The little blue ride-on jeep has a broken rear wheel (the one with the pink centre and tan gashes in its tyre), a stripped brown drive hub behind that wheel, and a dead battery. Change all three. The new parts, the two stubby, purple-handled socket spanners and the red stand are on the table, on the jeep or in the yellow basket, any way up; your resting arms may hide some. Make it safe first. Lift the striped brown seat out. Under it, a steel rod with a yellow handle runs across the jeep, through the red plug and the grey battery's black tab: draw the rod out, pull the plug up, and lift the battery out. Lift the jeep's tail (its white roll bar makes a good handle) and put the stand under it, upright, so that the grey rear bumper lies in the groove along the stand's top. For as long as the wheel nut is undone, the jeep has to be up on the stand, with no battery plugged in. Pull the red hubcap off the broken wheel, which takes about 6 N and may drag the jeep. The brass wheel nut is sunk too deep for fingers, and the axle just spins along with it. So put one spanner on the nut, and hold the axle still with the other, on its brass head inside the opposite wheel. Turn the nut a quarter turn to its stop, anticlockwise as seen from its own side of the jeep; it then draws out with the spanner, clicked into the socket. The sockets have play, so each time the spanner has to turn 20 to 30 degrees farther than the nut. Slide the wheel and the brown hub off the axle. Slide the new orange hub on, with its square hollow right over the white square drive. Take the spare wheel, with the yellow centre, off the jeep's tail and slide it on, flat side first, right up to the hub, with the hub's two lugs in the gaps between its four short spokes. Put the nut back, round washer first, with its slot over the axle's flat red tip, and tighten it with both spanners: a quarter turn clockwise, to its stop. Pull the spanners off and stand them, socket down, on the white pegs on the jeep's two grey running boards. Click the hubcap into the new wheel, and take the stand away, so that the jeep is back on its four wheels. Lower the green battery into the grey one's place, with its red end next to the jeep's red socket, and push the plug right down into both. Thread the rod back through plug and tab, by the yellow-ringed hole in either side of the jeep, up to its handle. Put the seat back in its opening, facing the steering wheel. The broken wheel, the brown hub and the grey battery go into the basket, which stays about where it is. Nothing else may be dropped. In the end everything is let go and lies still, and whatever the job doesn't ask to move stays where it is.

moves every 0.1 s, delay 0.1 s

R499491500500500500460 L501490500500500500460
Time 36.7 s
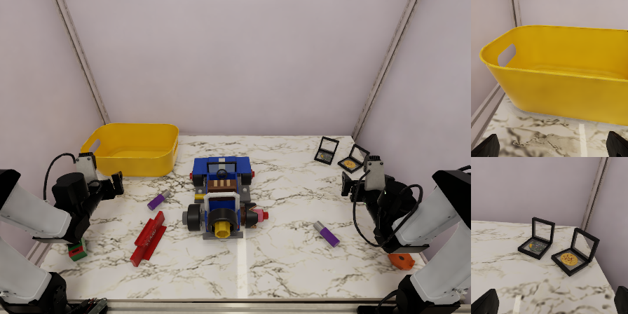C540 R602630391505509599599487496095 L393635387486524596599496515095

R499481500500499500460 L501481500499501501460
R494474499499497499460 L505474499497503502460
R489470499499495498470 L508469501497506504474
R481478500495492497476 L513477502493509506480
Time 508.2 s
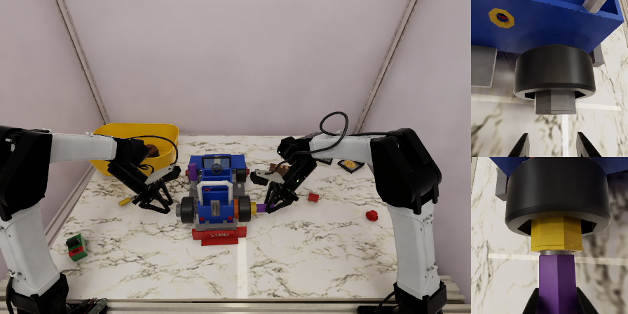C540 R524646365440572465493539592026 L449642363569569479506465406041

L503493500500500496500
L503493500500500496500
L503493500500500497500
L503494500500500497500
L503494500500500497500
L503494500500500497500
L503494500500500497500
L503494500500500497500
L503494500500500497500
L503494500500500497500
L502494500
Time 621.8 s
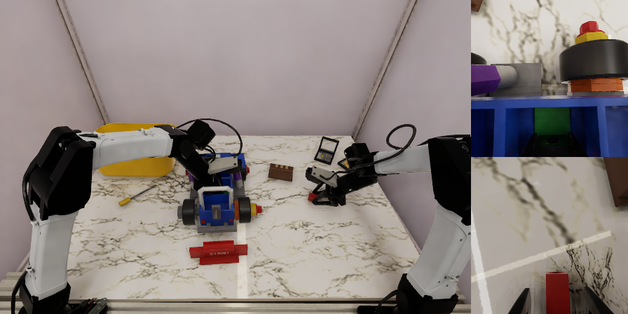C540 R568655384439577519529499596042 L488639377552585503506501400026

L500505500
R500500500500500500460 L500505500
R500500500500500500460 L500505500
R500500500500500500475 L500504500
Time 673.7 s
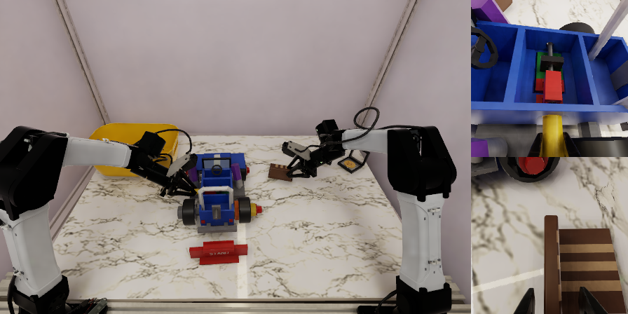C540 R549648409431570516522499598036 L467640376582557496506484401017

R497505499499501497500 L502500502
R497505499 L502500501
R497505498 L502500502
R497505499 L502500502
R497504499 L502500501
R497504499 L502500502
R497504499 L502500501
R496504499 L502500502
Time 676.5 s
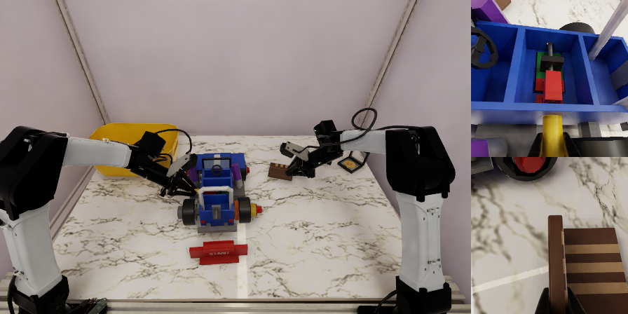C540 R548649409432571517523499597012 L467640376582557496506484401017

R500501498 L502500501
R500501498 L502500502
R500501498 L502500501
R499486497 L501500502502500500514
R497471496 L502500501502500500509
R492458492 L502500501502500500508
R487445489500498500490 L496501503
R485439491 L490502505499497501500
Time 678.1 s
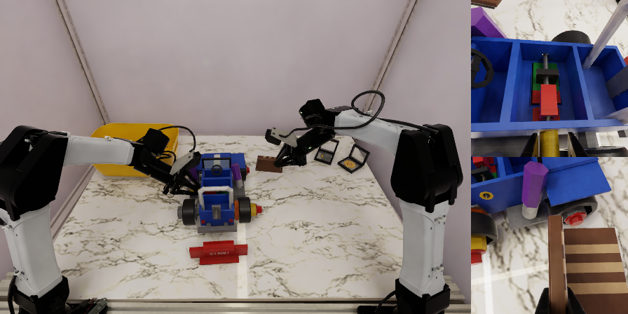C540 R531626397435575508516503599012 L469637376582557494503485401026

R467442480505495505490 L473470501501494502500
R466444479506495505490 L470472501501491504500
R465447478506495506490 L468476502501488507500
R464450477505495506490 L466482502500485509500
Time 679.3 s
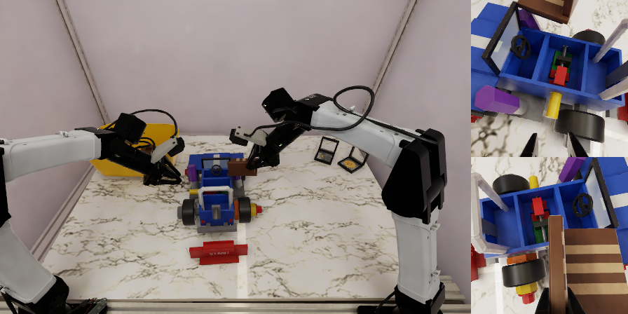C540 R505615377439579502505501600012 L456624375572568517532490406026

R451497476503487514490 L468504500498484506500
R474495497502495510490 L473504500498487505500
R485496509503499509490 L474505500498488505500
R487498510503499509490 L475504500499488504500
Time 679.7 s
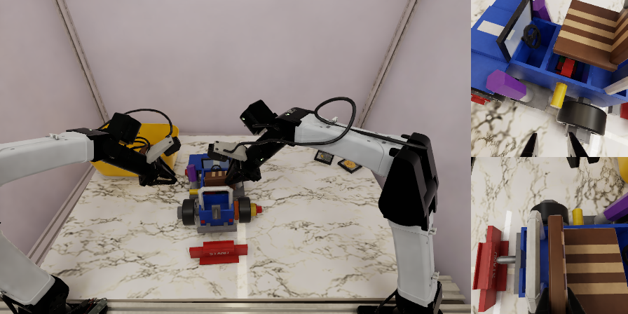C540 R494618368434575495494501600012 L453624375568570522540490409026

R488501507502499508490 L475504500499489504500
R489499507502499508490 L475503499499489504500
R489491508503499508490 L477502501500491503500
R489490508503499508490 L478503500500491503500
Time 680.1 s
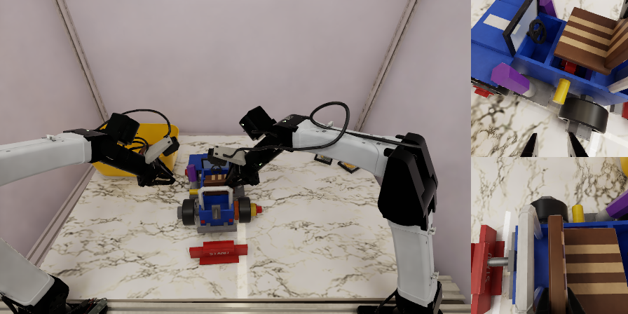C540 R493622368434575495494502600012 L451624375566571524544490411026

R490491508503498508490 L478504500500492503500
R491495507502498507490 L478503500500492503500
R492495506502498507490 L479502500500492502500
R491494506502498507490 L479503500500492502500
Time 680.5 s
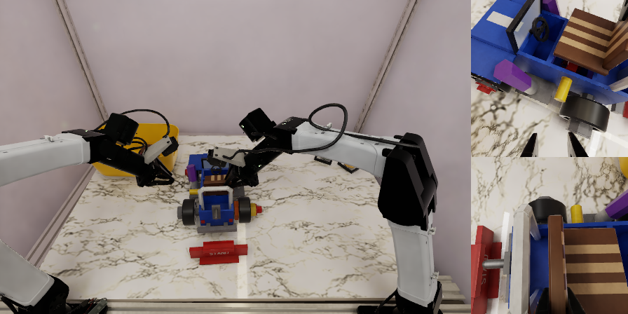C540 R493624368434575496495501600012 L451624375565572525545490411026

R491493507502498507490 L480503500500493502500
R492492506502498506490 L481503501500493502500
R493492505501499506490 L481503501500493502500
R493492505501499506490 L481503501500493502500
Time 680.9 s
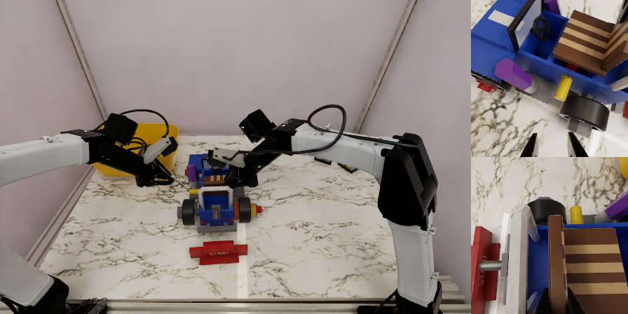C540 R492624369433574496494500600012 L450624374565572525546490412026

R493492505501499506490 L481503501500494502500
R494492505501499505490 L481503501500494502500
R495491505501498505490 L481503501500494502500
R495491505501498505490 L481503501500494502500
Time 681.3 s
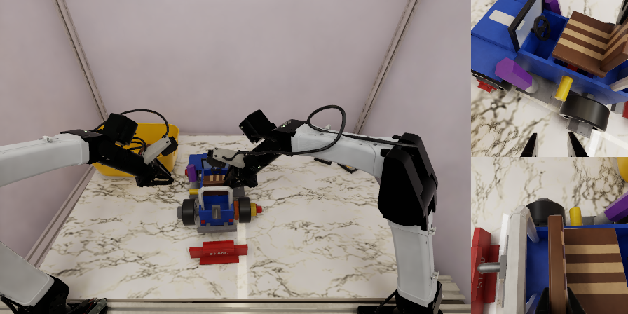C540 R492624369432573496494500600012 L450624374565572525546490412026

R495491505501498505490 L481503501500494502500
R495491505501499505490 L481503501500494502500
R495491504501499505490 L484502500500495502500
R495491505501499505490 L491501499500497502500
R495491505501498505490 L497501498
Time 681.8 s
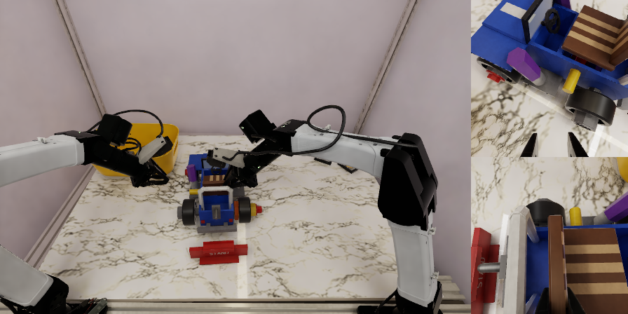C540 R492624369432573496494500600012 L446624375563572529550491414026

R495491504501499505490 L498503498
R495491504501499504490 L499503498
R495491504501499504490 L499502498
R495491504501499504490 L499502498
R495491504501499504490 L499502497
R495491504501499504490 L499502497
R495491504501499504490 L499502497
R495491505501499504490 L499502497
R495491504501499504490 L499502497
R496491504501499504490 L499502497
R495491504501499504490 L500502498
R495491504501499504490 L500502498
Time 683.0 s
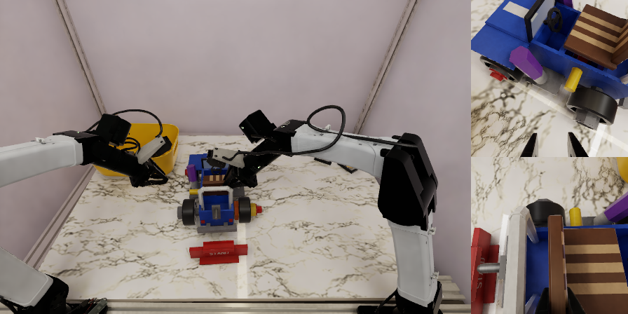C540 R492624369432573496494500600012 L446624375562573529551491414026

R495491504501499504490
R495491504501499504490
R495491504501499504490
R496492504501499504490
R496491504501499504490
R496492504502499503490
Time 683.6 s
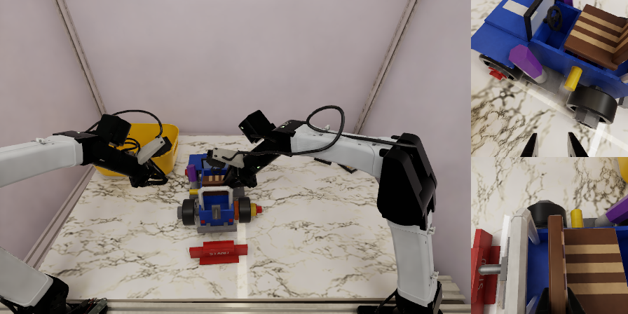C540 R491624369431572495493501600012 L446624375562573529551491414026

R496492503502499503490
R497493503502499503490
R498493503502499502490
R498493503
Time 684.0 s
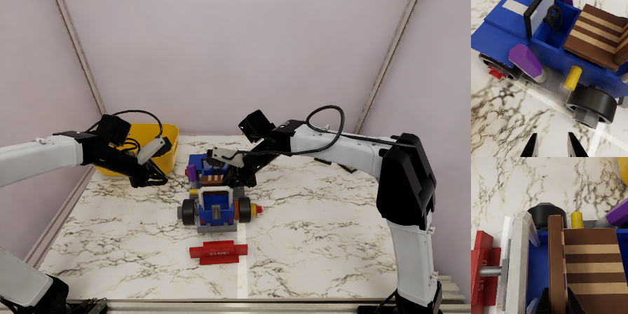C540 R491623369431572495493501600012 L446624375562573529551491414026

R498494503
R498494502
R498494502
R498495502
R499495502
R499495502
R499495502
R499495502
R499495502
R500497504
R501499505
R501500505
R502501506
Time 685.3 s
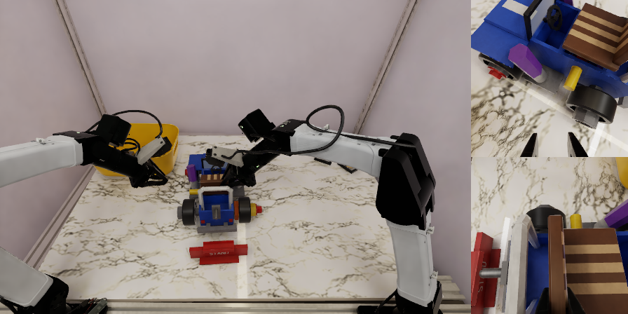C540 R491623369430571495493501600012 L446624375562573529551491414026

R502501506
R502500505
R501499504
R501499503
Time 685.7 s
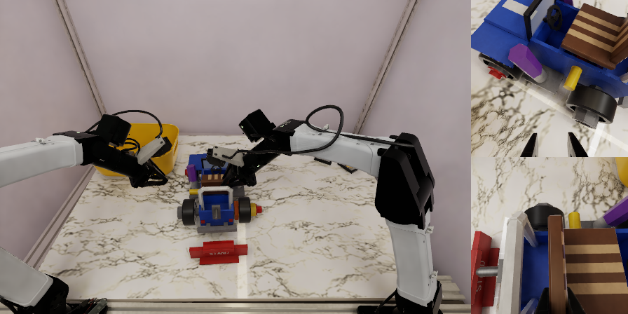C540 R491624370430572495493501600012 L446624375562573529551491414026

R501499503
R501499503
R501499503
R501500503
R501500503
R501500503
R501500502
hold
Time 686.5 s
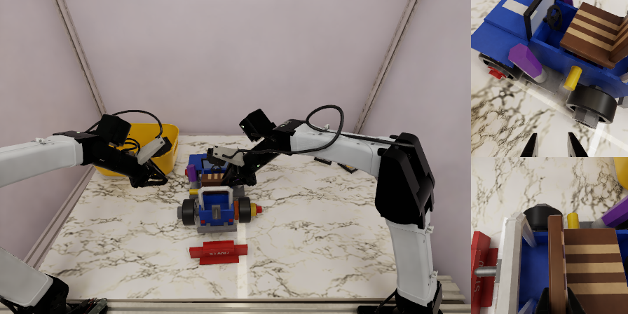C540 R491623370430571495493500600012 L446624375562573529551491415026

hold
hold
hold
hold
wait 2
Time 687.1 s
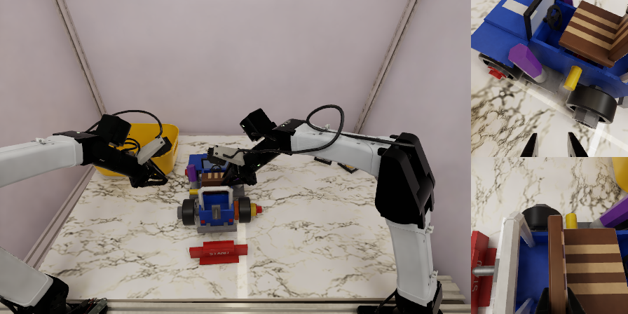C540 R491623371430571495492499600012 L446624375562573529551491415026

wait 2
R500503499
R500505499
R501507499
R501509499
R502510499
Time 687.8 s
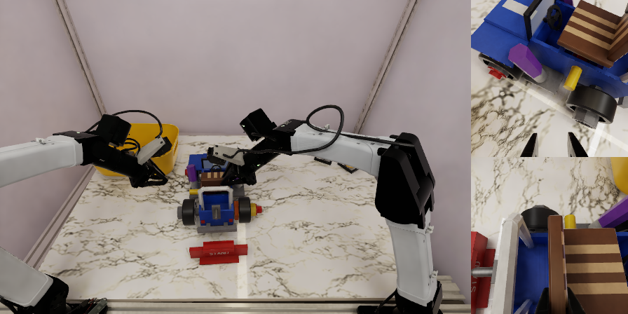C540 R491624371429570496492498600012 L446624375562573529551491415026

R501510499
R501509499
R501509499
R501507499
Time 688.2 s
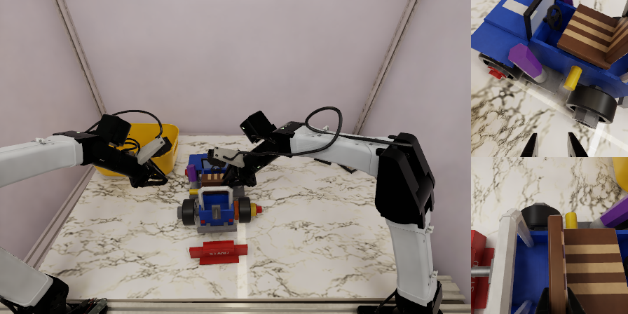C540 R491625371429570496492498600012 L446624375562573529551491415026

R501506499
R501505499
R502506499
R502506499
R502506498
R502506499
R502506499
R502506499
R502506499
R502505499
R501505499
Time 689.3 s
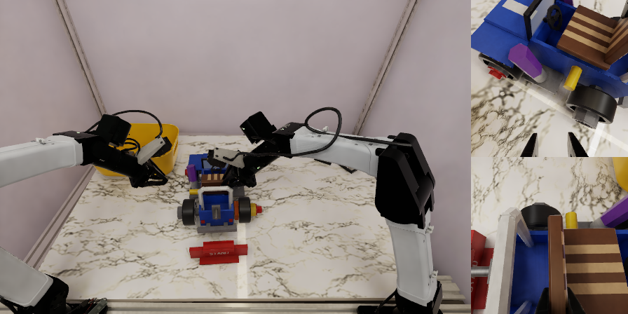C540 R491625371429570495492498600012 L446624375562573529551491415026

R501504499
R501504499
R501504499
R501503500
R501503500
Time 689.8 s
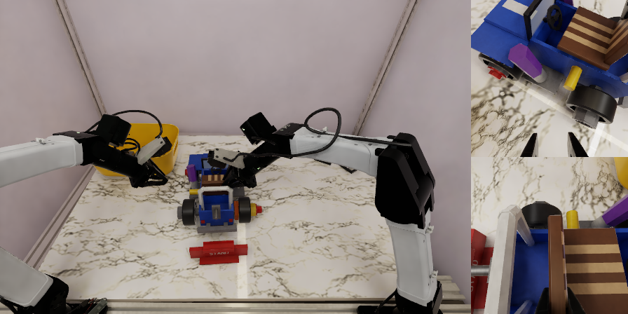C540 R491626371429570495492499600012 L446624375562573529551491415026

R501503500
R501503500
R501503499
R501503499
R501503499
R501503500
R501503500
R501503499
R501503499500500499514 L504498504496493502514
R501503499500500499510 L508496507492487503514
R501503500500500499509 L511493511489481505510
R502504498 L515489515488478505500
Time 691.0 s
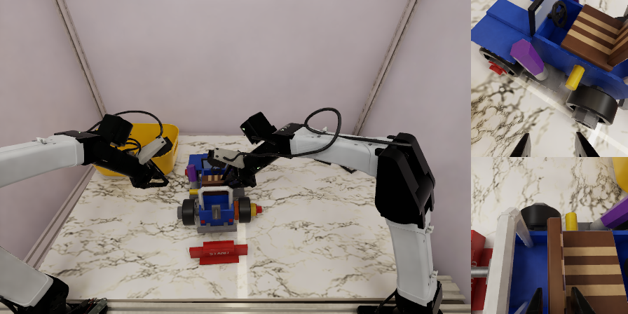C540 R490625371428570496492498600022 L446625375559576529556488418039

R508503498 L513488516488474505500
R514502498499501497500 L511490515488472506500
R522500499499501497500 L509492514489471506500
R528496498 L509493514490470506500
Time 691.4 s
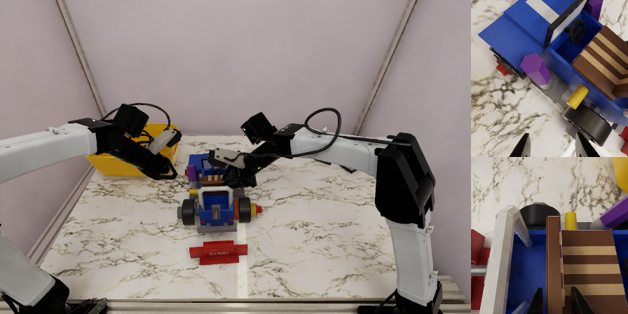C540 R492627372429570495492498600022 L452621379547582533575483436039

R532487500499503498500 L509493515492469505500
R533479500499505499500 L509493515493469505500
R531477507497511497500 L508494516496469504500
R529480512494516495500 L508494517497469504500
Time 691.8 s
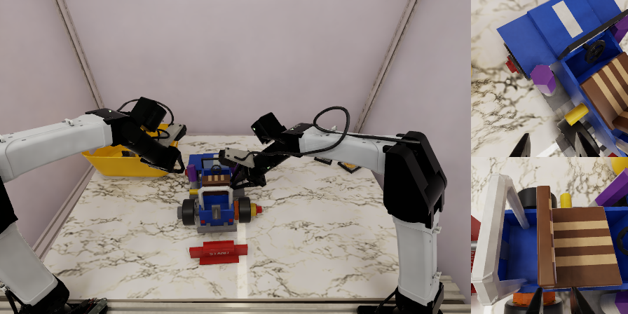C540 R500625375428570498496498600022 L456619382534587537589482458039

R524486515491521494500 L506496516499470503500
R521488518489525493500 L506496516500472502500
R518484524490528493500 L504500515501476502500
R516482529490530494500 L504503515502480501500
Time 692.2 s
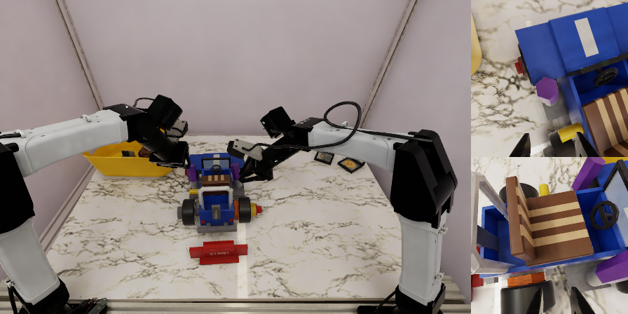C540 R505623380431572504512506599022 L459620385523588541597483482039

R515486531490530494500 L504506515503486501500
R514495531488530494500 L504507514503491501500
R512506530488529493500 L505503514504494500500
R510513527487527493500 L506500513504497500500
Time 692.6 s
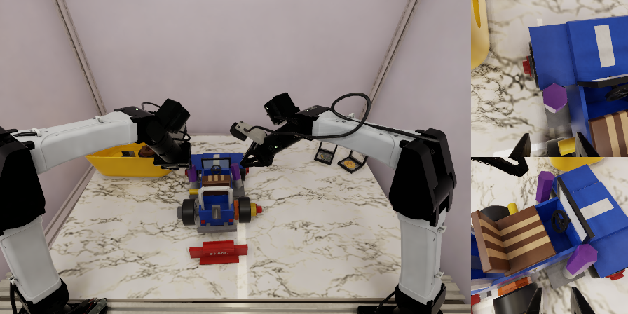C540 R506617389433572517534511593022 L459624387517589542599485492039

R509513518490521493500 L506497511505498500500
R507511514492517494500 L505495510505499500500
R506510511494514495500 L505494509505499500500
R503509511495513496500 L505494508504499500500
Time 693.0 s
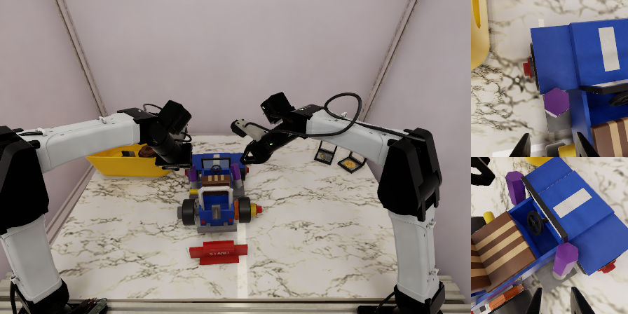C540 R507620393437575520546515587022 L459624388517589542599485493039

R504508509496510496500 L505495508504499500500
R502508508497509496500 L505495508504499500500
R500506507498507496500 L505495508504499500500
R499506507498507497500 L505495508504499500500
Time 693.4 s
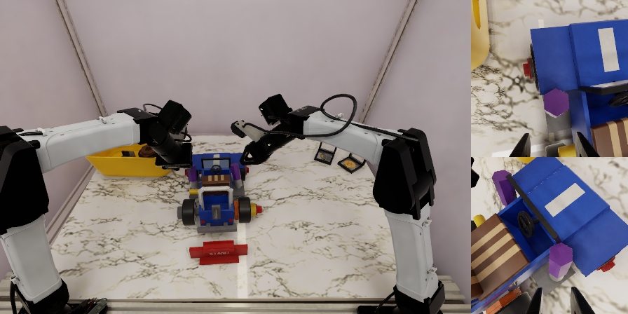C540 R506622395439576521551518584022 L460624388517589542599485493039

R499506506499506497500 L505495508504499500500
R500506505499506497500 L505494507504499500500
R499504506500505497500 L504494506503499499500
R500504506500505497500 L502495504
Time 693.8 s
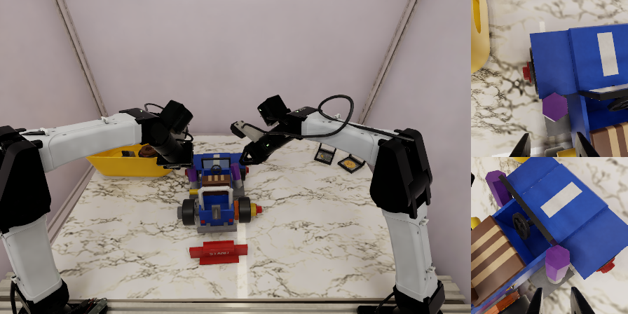C540 R506624396439577521552518583022 L460624389516588544599485494039

R501504505500505497500 L501497502
R501502505500505497500 L501497502
R501500504500505497500 L500498502
R501500504500505497500 L500498501
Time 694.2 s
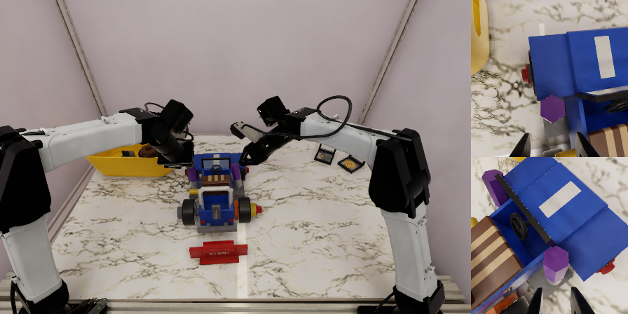C540 R506625397440577521553518583022 L461624390516588545599485494039

R501500504500505497500 L500498501
R501500504500505497500 L500498501
R501500504500504497500 L500498501
R501500504500504497500 L500498501
R501501502499504498500 L500498501
R502503500499503497500 L500498501
R502503499499503497500 L500498501
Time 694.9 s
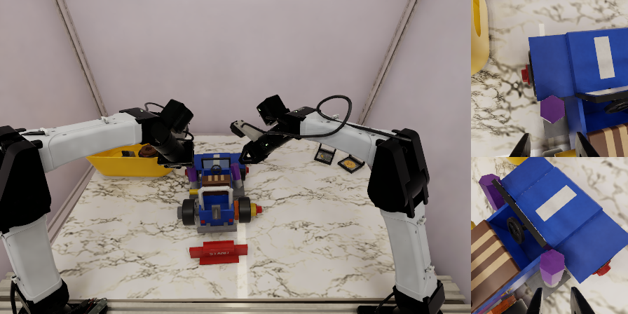C540 R506624398440577523554517582022 L461624390516588545599485494039

R502503499499503497500 L500498501
R501503499499503497500 L500498501
R496508500498503497516 L501504504
R491514500498503497516 L502511507502500499500
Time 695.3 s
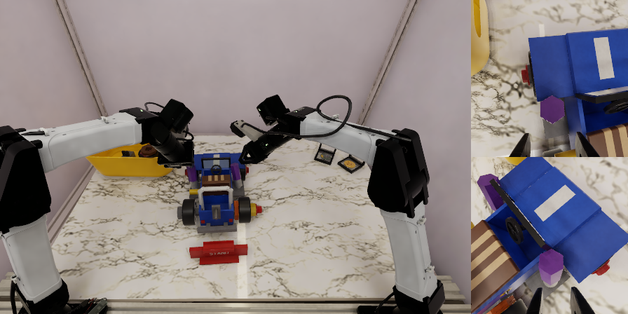C540 R506624398441577524555517582027 L461623390516588545599485494039

R487517501498503496511 L503516509
R486518500499503496500 L502519508
R488511500500503497500 L499520504
R491506502500503498500 L497522502
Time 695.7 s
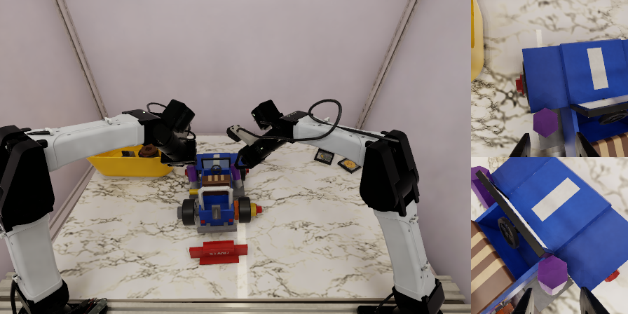C540 R503630398443579522555517581037 L463625393518585548598482493039

R493504504501503499500 L496521501
R493504504501503499500 L495520500
R493507503 L495521500
R492508502 L495521500
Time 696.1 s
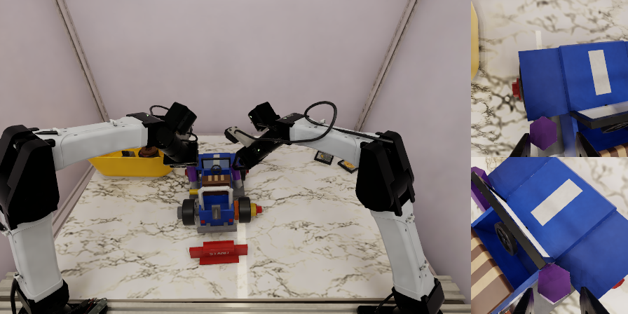C540 R502631399443579523556517581037 L464627394519585549598482493039

R492507502 L495520500
R492505501 L495520499497499502500
R493502501 L494519498497499502500
R494500501 L494519497497500502500
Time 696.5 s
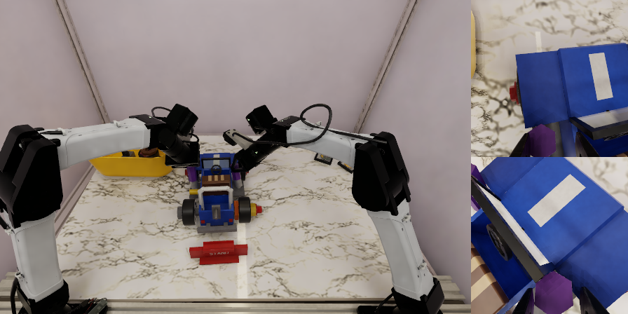C540 R500634399443579522556517581037 L464628396519585550598482493039

R495499501 L493518495496500502500
R496499501 L493518494496500502500
R497500501 L493518493495500502500
R497500500 L493518493495500502500
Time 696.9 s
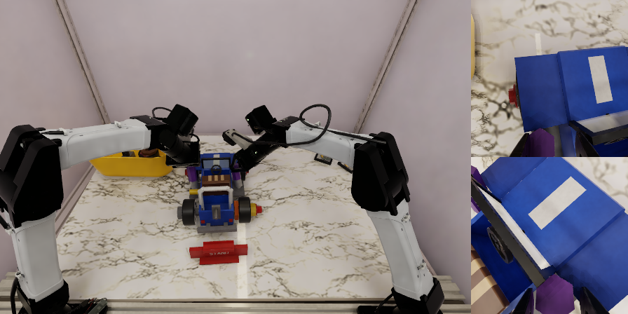C540 R500634399443579523556517581037 L465628396519584551598482493039

R497500500 L492518493495500503500
R497500500 L493518493495500503500
R497500500 L493518493495500503500
R497500500 L492518493495500502500
R497500500 L492518493495500502500
R497500500 L492518493495500502500
R497500500 L493518492495500503500
